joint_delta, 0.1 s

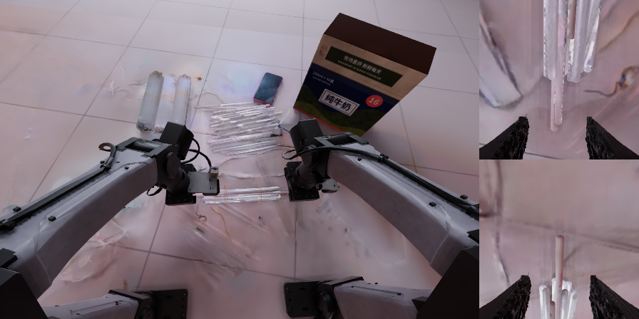R joints 9 95 57 -52 0 97, 270 -175 48, 0 1 -100, -100 -2 0, 49. L joints -16 97 59 -50 6 72, 273 124 46, 0 -11 -99, -100 -3 0, 48. Camera 121 3 590, 42 -4 -91, -5 -100 3

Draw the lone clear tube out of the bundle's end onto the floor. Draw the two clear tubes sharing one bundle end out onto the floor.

R499499501491500499499 L499497502493504499499
